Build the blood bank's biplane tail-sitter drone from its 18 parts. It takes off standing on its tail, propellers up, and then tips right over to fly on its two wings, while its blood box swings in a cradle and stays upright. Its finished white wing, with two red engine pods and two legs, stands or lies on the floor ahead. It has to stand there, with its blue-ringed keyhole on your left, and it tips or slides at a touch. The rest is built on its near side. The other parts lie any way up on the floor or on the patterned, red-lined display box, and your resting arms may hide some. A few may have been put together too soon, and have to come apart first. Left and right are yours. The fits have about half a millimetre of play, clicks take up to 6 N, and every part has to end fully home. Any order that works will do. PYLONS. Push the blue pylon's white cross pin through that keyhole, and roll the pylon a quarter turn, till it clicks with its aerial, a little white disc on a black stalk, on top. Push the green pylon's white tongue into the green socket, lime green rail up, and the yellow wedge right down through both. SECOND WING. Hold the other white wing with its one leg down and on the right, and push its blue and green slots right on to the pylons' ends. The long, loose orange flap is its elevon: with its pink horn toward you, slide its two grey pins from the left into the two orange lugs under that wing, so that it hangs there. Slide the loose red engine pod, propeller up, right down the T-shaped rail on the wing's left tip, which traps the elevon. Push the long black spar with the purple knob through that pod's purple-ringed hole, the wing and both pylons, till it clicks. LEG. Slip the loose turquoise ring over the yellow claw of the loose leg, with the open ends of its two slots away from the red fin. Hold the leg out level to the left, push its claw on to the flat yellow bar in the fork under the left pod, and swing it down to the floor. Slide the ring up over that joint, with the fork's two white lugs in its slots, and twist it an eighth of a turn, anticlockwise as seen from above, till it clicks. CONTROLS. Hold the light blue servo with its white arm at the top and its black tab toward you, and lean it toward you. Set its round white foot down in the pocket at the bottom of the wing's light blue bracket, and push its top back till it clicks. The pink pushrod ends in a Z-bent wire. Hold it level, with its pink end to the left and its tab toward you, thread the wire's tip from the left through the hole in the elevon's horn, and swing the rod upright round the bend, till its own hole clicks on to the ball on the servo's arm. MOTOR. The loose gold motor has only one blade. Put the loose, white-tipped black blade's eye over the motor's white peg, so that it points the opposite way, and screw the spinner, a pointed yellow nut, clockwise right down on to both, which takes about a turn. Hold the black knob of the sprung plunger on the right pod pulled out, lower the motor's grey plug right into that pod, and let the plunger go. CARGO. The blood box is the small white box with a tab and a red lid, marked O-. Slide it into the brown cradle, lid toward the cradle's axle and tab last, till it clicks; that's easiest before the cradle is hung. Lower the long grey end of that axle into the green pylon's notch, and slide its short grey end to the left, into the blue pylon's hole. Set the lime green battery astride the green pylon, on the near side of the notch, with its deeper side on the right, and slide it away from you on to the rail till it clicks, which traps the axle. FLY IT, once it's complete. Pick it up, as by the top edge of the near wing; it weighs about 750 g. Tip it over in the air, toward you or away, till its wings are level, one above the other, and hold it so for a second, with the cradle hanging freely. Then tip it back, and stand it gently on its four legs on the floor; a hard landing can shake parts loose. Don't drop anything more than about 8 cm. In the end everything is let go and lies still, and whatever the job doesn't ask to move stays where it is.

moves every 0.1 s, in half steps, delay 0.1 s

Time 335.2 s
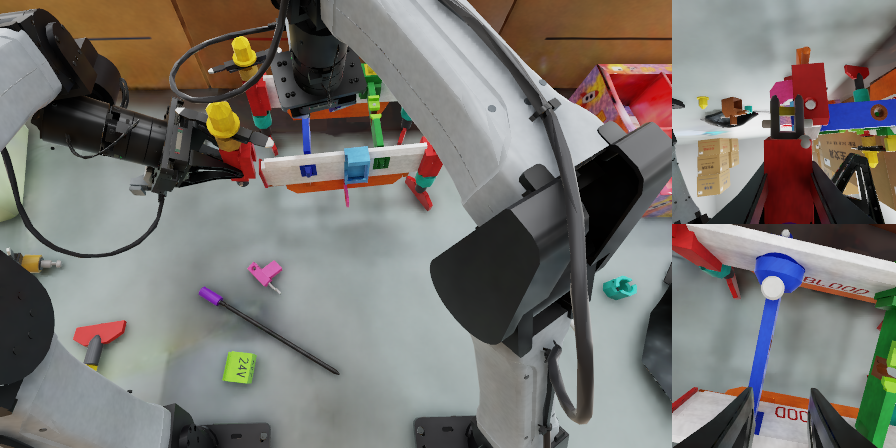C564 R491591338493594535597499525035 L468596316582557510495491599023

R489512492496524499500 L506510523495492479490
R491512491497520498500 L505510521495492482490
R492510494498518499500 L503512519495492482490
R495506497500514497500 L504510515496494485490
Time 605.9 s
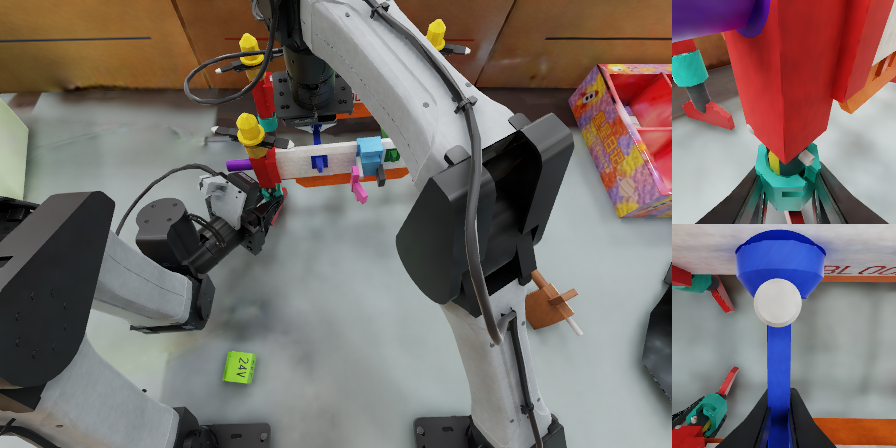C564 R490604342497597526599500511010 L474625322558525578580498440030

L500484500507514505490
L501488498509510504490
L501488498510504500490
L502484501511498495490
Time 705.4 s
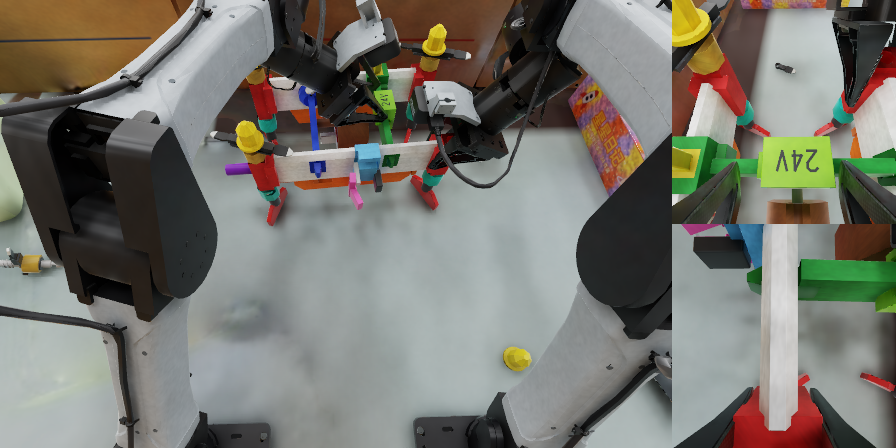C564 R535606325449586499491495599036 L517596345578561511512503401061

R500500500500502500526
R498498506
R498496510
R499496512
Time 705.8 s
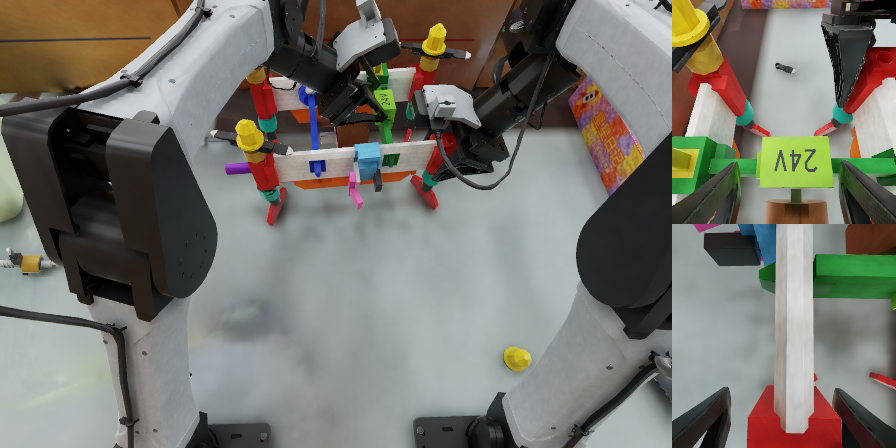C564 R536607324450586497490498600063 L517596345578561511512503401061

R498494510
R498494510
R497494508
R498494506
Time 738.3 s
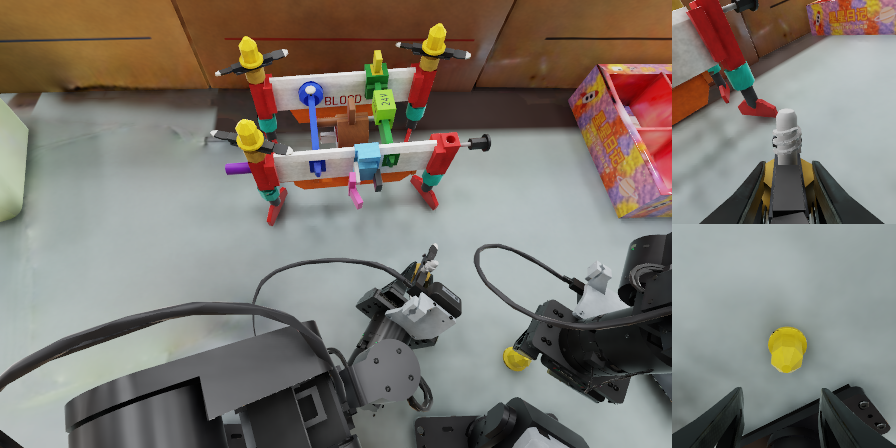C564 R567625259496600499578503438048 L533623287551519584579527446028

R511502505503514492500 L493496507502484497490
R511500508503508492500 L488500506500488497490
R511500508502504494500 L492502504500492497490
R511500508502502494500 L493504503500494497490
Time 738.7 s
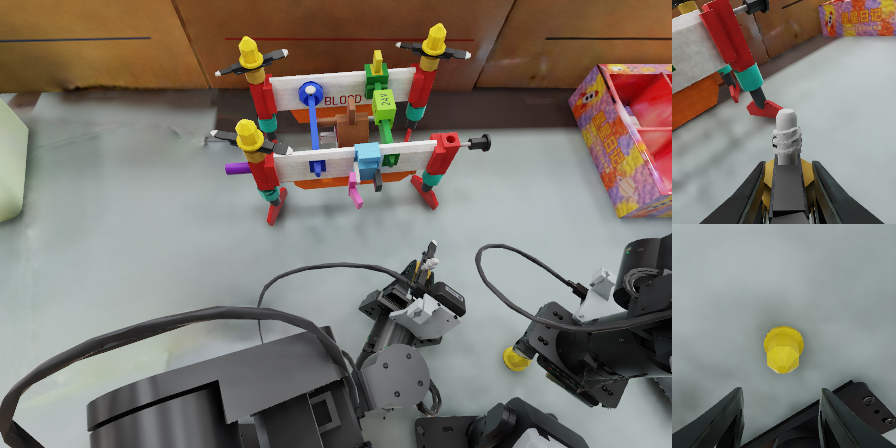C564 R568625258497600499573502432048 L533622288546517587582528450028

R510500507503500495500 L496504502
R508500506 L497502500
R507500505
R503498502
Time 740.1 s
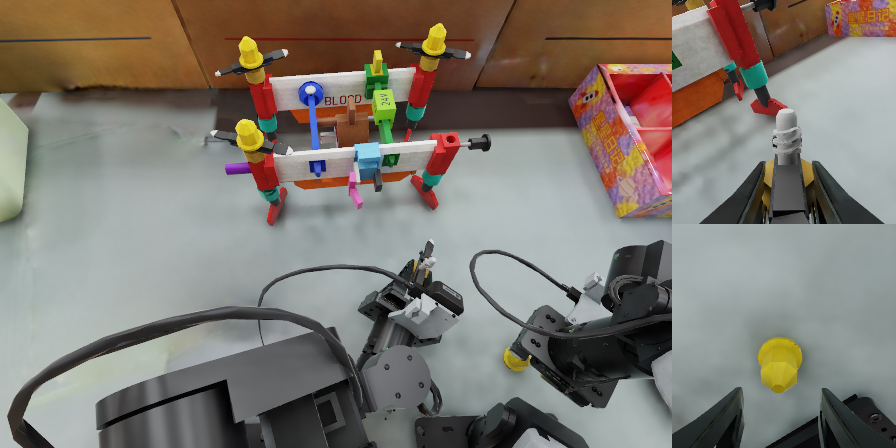C564 R568630258499600500573501432048 L532622288544517588584527453028

R502522504
R503518507
R502518504
R500522503
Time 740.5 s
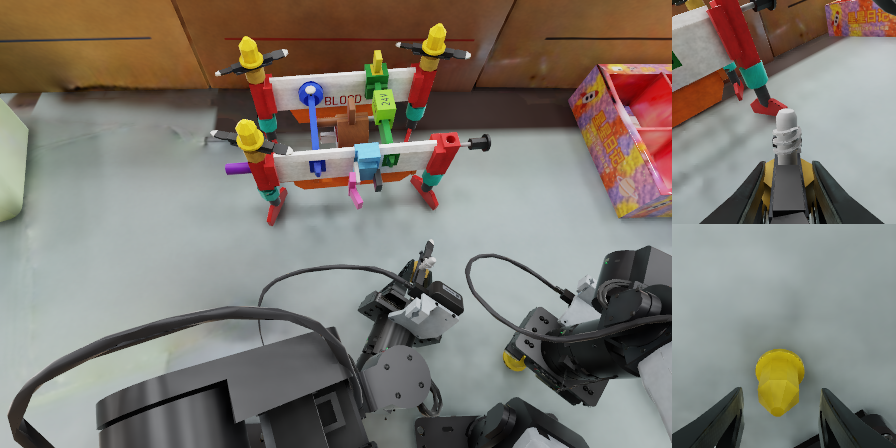C564 R569633259500600501573501432048 L532622288544517588584527453028

R499522502
R500522503
R500518503
R500512503
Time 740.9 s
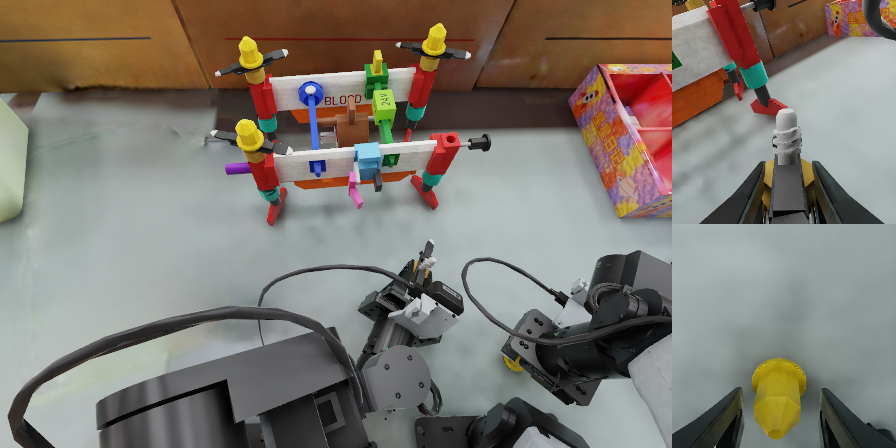C564 R568636259499600501573501432048 L532622288544517588584527453028

R500506503
R499504502498500499487
R498504499498500499487
R498504499497500500493
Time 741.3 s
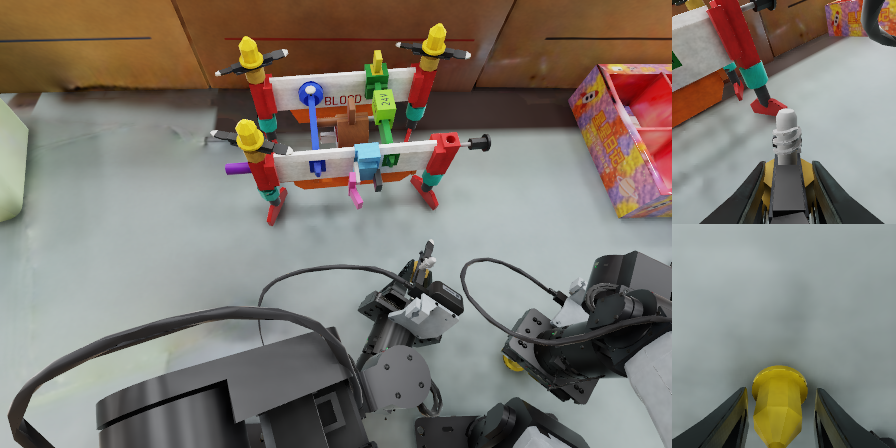C564 R569637259500600501574501432039 L532622288544517588584527453028

hold
hold
hold
R500498500500500500487
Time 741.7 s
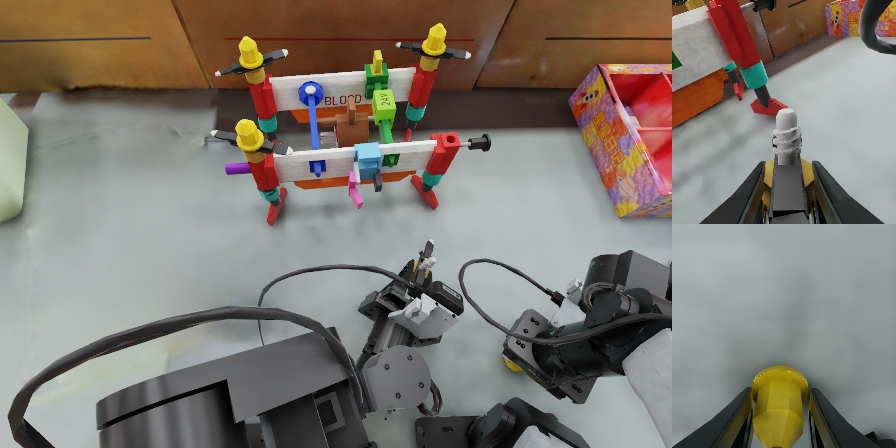C564 R568638259500600500573500432036 L532622288544517588584527453028

R500498500500500500487
R500498500500500500493
hold
hold
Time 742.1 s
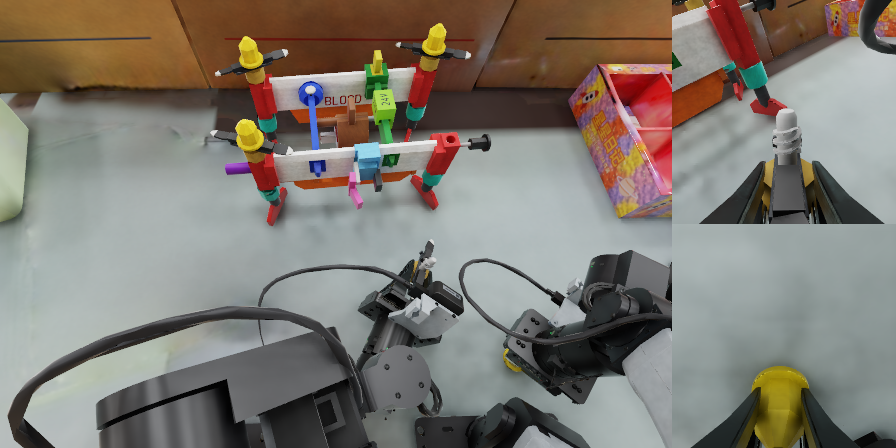C564 R568638259500600500573500432024 L532622288544517588584527453028

hold
R500498500500500500476
R500498500500500500476
R500498500500500500477
hold
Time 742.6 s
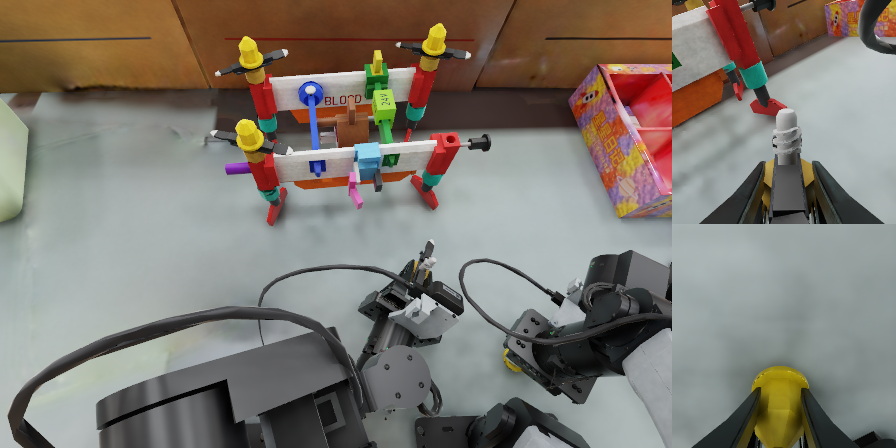C564 R568638259500600500573500432024 L532622288544517588584527452028

hold
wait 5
R502478501
R500456500500498500490
R498442506500482503490
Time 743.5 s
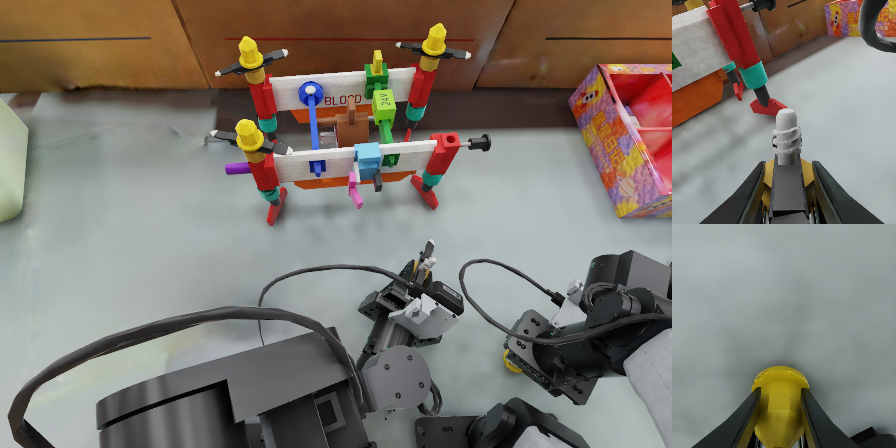C564 R568636259500600500573500432024 L532622288544517588584527452028

R491442509500466507490
R484452509498452510490
R479458510496444512490
R475462514497442515490
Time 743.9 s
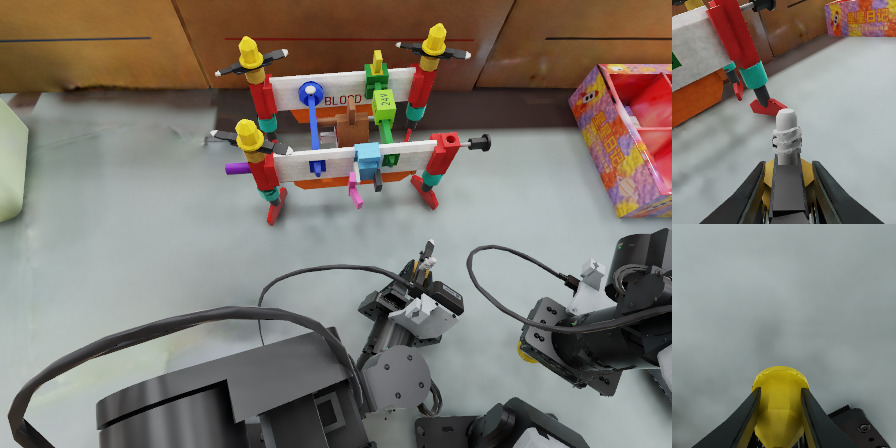C564 R569627261500600502582501442024 L532622288544517588584527452028

R473464518499440516490
R471466521500440514490
R468466524501440516490
R467468526501442516490
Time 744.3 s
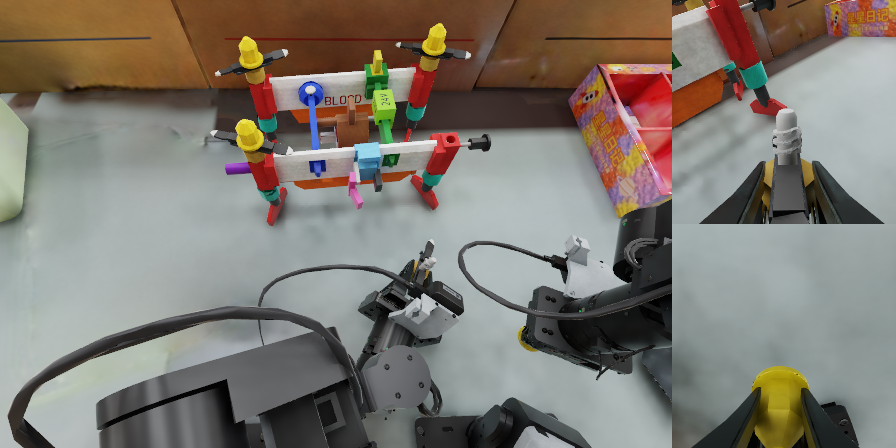C564 R566620265496600501594504467024 L532622288544517588584527452028

R469470527503442517490
R468472529503442517490
R467472530503442517490
R464474531503442517490
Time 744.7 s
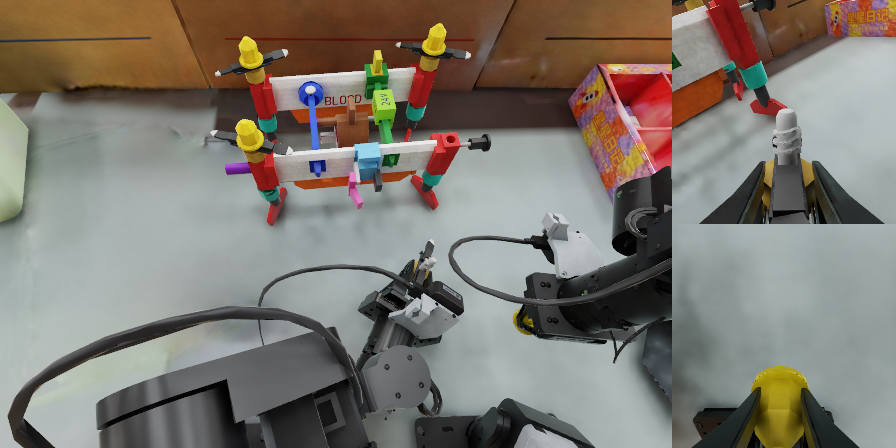C564 R562615269492600500599508494024 L532622288544517588584527452028

R464476531505442518490
R463478528505442518490
R463478528506442516490
R462478530506442516490
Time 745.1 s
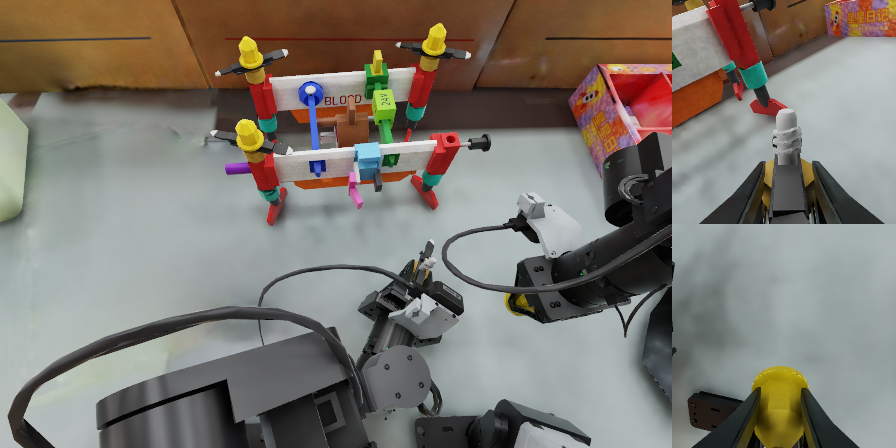C564 R559611273488599500598512518024 L532622288544517588584527452028

R462480530506442516490
R462482530506442519490
R462486527506442519490
R462486527506442519490
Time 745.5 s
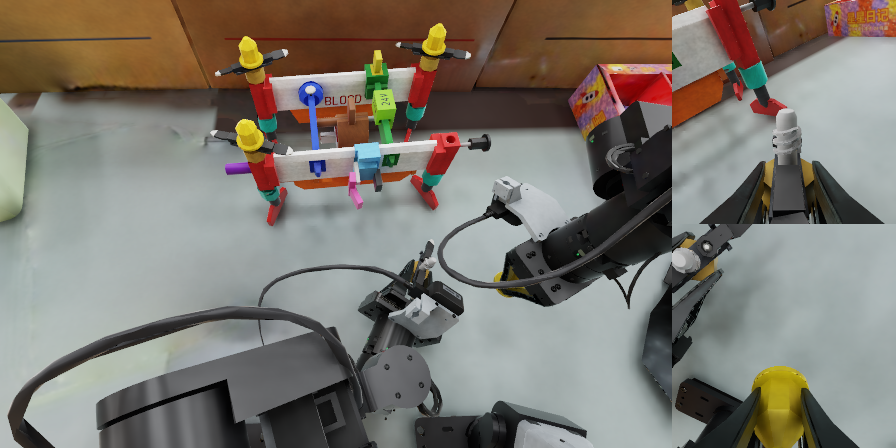C564 R554607279483599499587515547024 L532622288544517588584527452028

R460486526506440519490
R461488524506442519490
R461490521506442519490
R460492519508442520490
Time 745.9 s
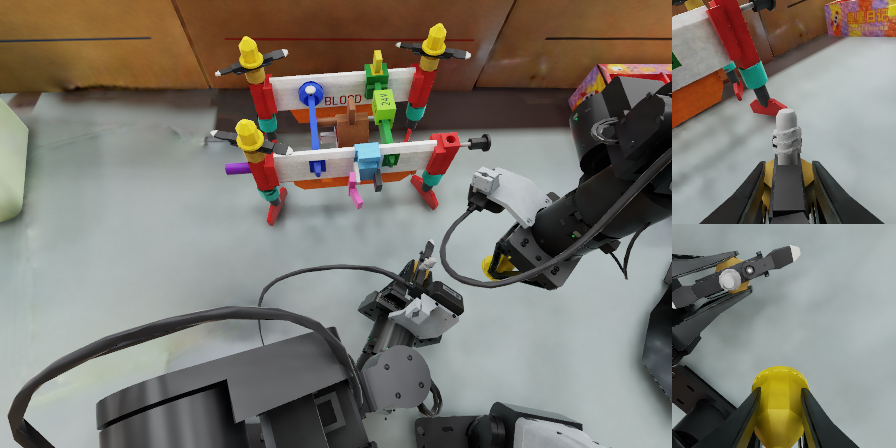C564 R550605283479598497570517569024 L532622288544517588584527452028

R460492519508442520490
R461494517508442520490
R461496517507442522490
R461498514507442522490
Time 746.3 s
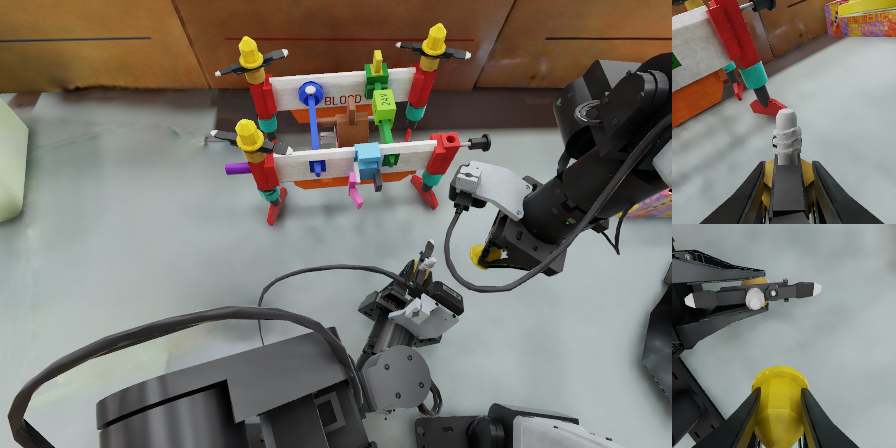C564 R546604286475597496548516586024 L532622288544517588584527452028

R460500511507442522490
R461502507508442523490
R462502505508442523490
R463504504508442523490
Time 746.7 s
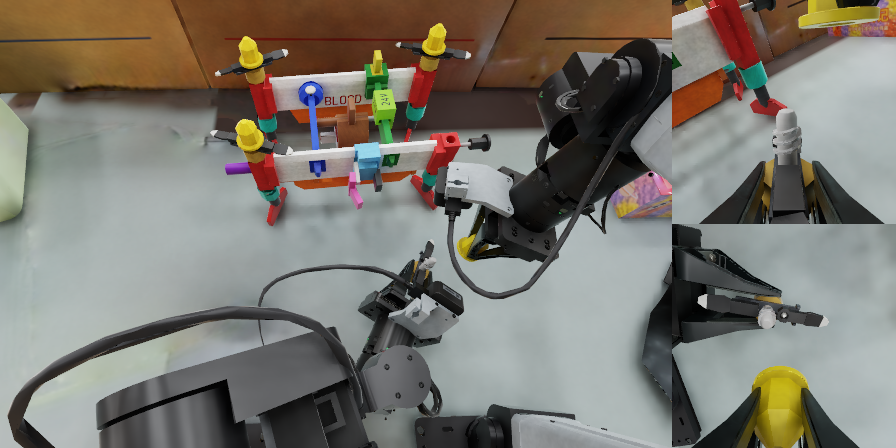C564 R543603287472596493526515596024 L532622288544517588584527452028

R463506504508442523490
R464508499508442523490
R467510499508444523490
R472506498508458520490
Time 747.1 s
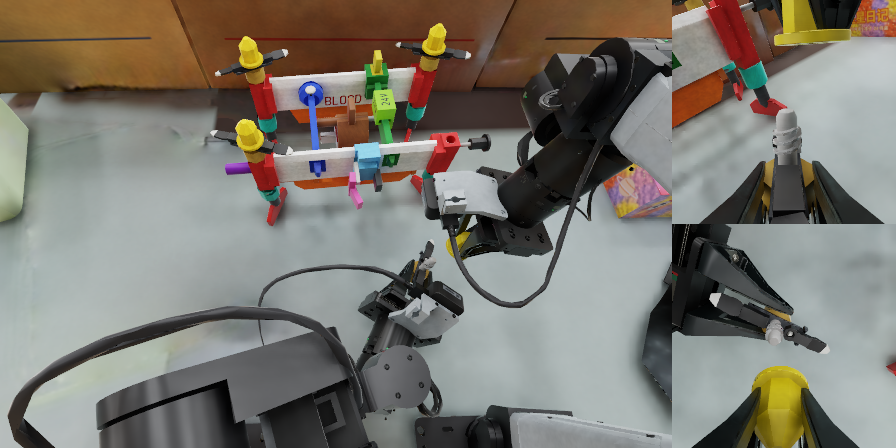C564 R540605288468594489495510599024 L532622288544517588584527452028

R473508496505470518490
R473510493501478516490
R472516491500482514490
R474520489498484513490
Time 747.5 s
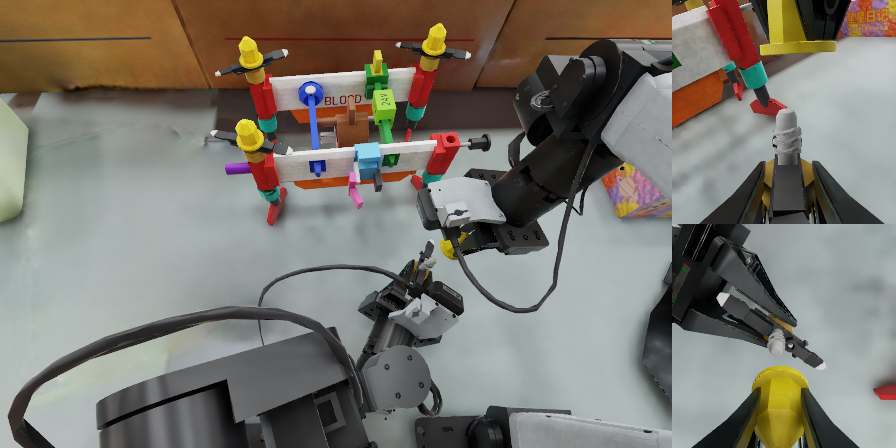C564 R538605288466593488480505598024 L532622288544517588584527452028

R478518487496490512490
R482512490498492510490
R484508491496496509490
R484506491496496509490
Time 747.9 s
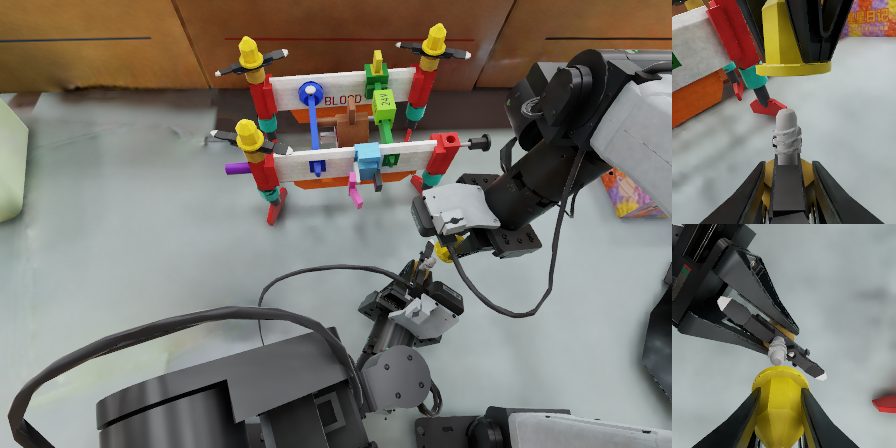C564 R537607287465593487476504597024 L532622288544517588584527452028

R484506491496496509490
R485506490496496509490
R489506492496498509490
R492504494495498507490
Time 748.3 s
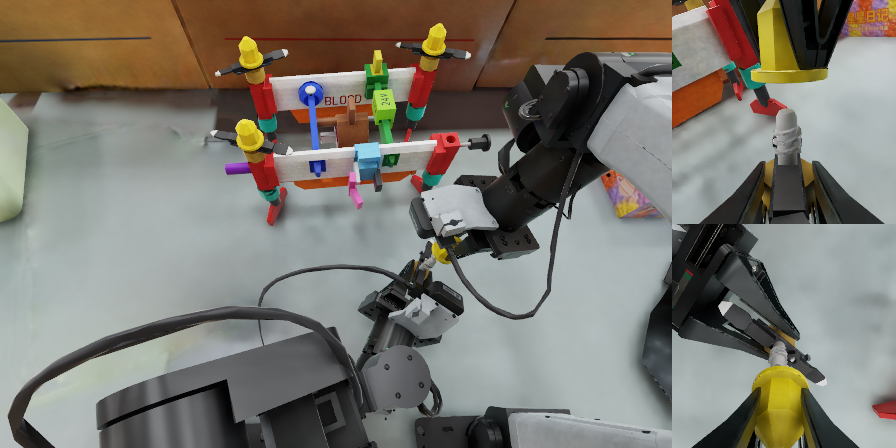C564 R536607286463592487475504597024 L532622288544517588584527452028

R494502498
hold
hold
hold
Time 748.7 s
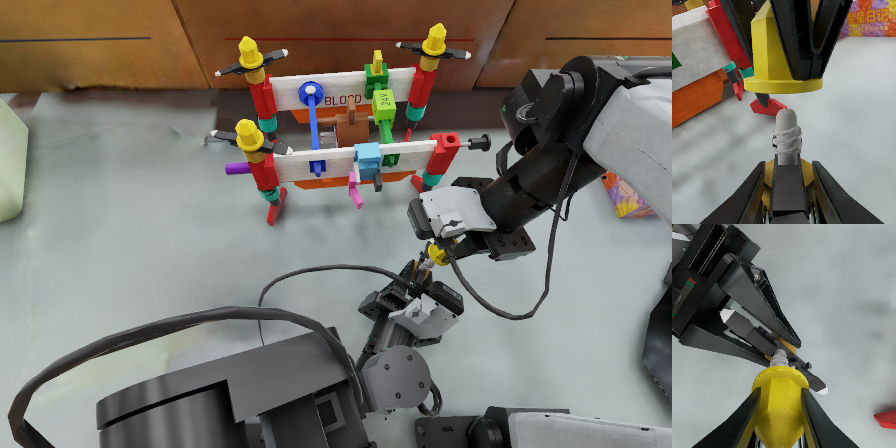C564 R535607286461591485474504597024 L532622288544517588584527452028

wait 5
R500502497
R498508499
R498510496500502497490
R498514496
R498512499
R500510503
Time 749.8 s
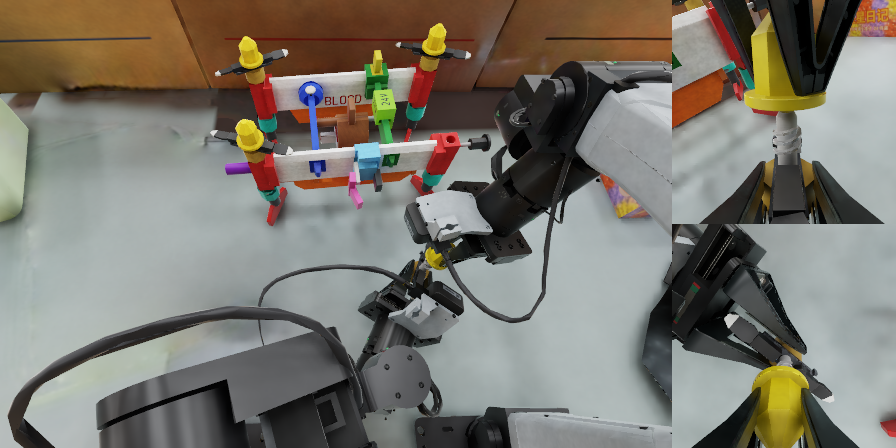C564 R534608285461591483473506596024 L532622288544517588584527452028

R502508504
R502508504
R502508504
R500508503
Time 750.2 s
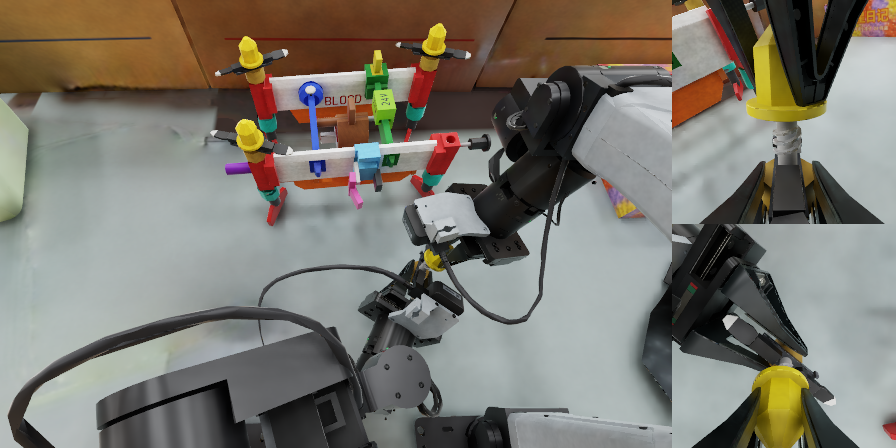C564 R534609285461591483473507596024 L532622288544517588584527452028

R502508504
R501508506500504500490
R502508504498506499490
R500512503497506498490
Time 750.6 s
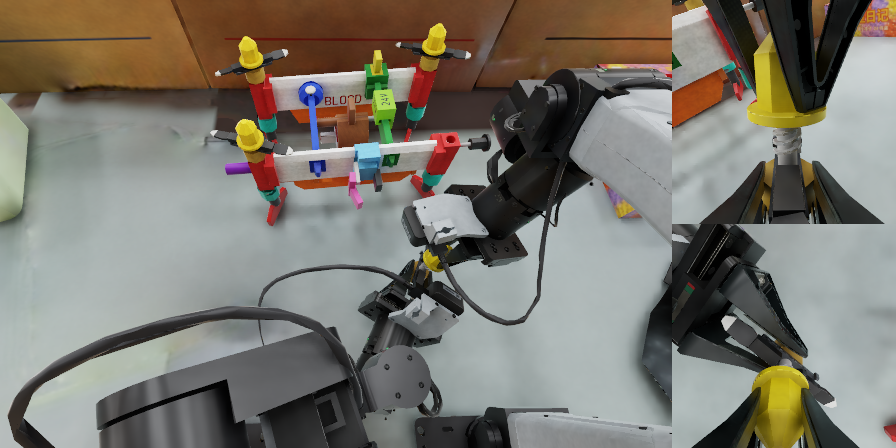C564 R534610285461591483473507596024 L532622288544517588584527452028

R499512502498506496490
R497514500501506496490
R497516500503502495490
R499514502507502497490
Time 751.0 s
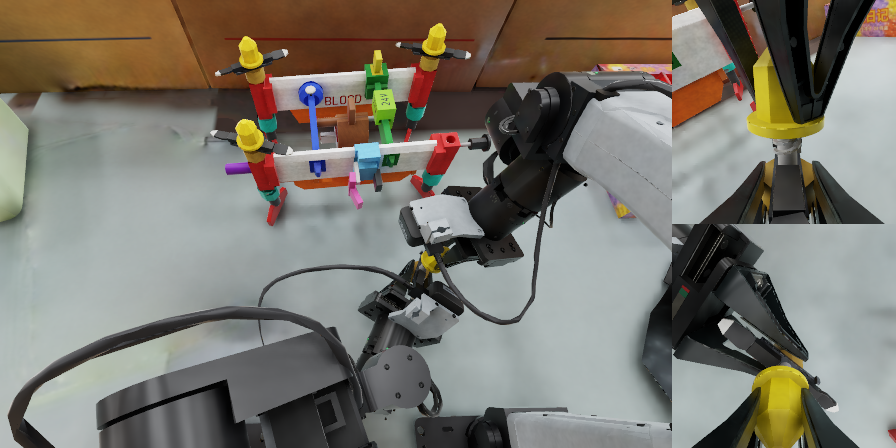C564 R533611285462591482474508596024 L532622288544517588584527452028

R500512500506500499490
R500512500506498502490 L502494501
R498510499503500500490 L502490501
R498510499501502498490 L502488501
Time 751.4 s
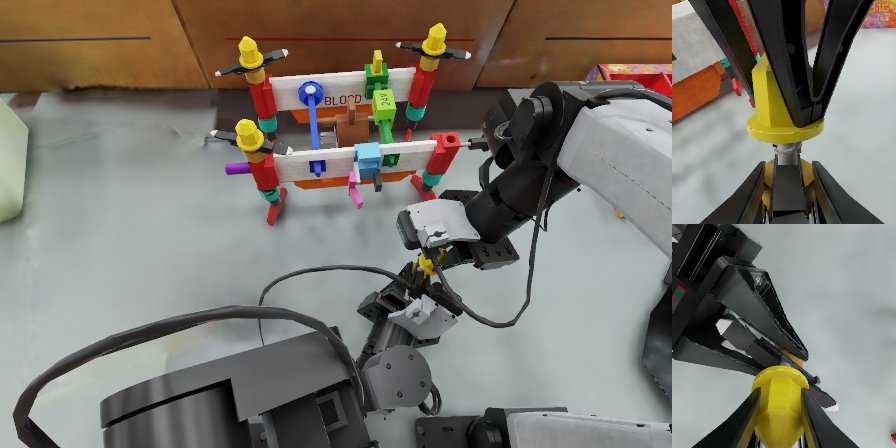C564 R533613285462591483474508596024 L532624288544519588583529452028

R498508499 L502486501502500494490
R498508499 L502486501502500494490
R498508499 L503486502502500494490
R498508499 L503486502502500494490
R500506500 L503484502502500494490
